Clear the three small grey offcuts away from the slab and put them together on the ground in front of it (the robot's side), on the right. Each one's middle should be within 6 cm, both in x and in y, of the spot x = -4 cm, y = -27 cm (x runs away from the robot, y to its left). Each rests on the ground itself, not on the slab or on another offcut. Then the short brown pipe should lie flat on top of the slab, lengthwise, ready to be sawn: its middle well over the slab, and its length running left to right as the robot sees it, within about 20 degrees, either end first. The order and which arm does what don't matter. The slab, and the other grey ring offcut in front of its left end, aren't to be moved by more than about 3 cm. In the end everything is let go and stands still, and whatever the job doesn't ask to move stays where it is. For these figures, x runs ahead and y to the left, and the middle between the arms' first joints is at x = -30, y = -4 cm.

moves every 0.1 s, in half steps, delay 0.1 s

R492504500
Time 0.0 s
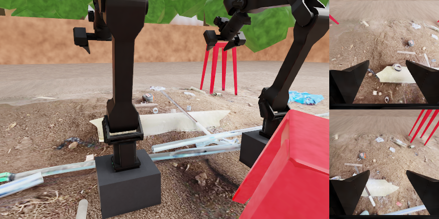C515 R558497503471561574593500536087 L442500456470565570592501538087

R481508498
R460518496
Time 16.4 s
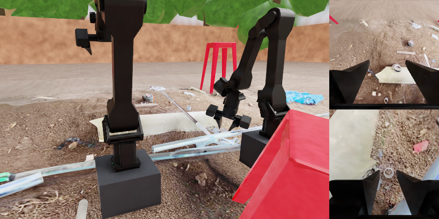C515 R569584481497591541588522457038 L443502459470565570592500538086

R482418510499478496500 L529536574500478478494
R470406522499466494500 L533540583498470468494
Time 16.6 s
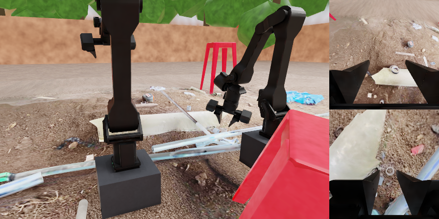C515 R568577481496591541589522461038 L445505465470567568590496543085

R454408546498454492500 L535544583498464462491
R447420560498448490500 L531544575498462460500
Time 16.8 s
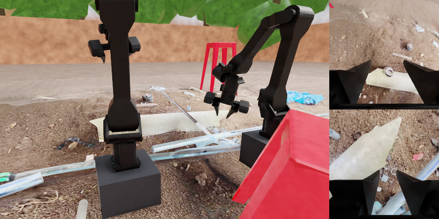C515 R564568484493592539594519473038 L449509473471571564584487553077

R441436573500446490500 L530544569498462460492
R440450577498444490500 L529542566498462460500
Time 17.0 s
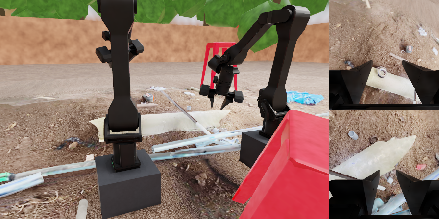C515 R559561491488592537598516490038 L452514481472575560573477564072

R435466582498444490505 L529544562498462460492
R434474587498444490505 L526546558498462460500
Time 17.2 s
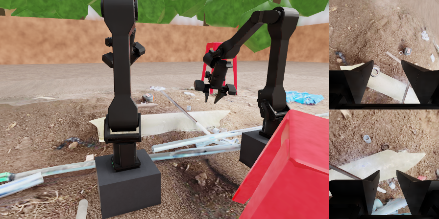C515 R553556499485593533599513509039 L454519487474579555560468573067

R434490589498450490500 L525548556498462458491
R434500589498454492500 L523552557498462458500
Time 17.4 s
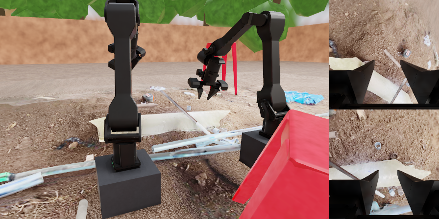C515 R546555508482594529596510528043 L457524493478583551545462581062

R445516572499466494500 L523556555498462458492
R456522558499478496500 L523560553498462458500
